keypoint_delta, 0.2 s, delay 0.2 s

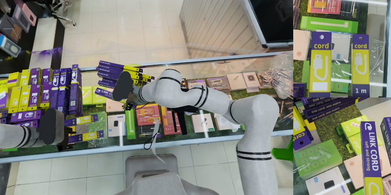R -91 617 188, -45 88 14, 29 0 96, 45. L -305 609 26, 17 98 2, 18 -1 -98, 43. Camera 660, 0 95 32, 100 0 0

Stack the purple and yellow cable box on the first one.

R500500500499500495501500504 L500488501500499496498499504
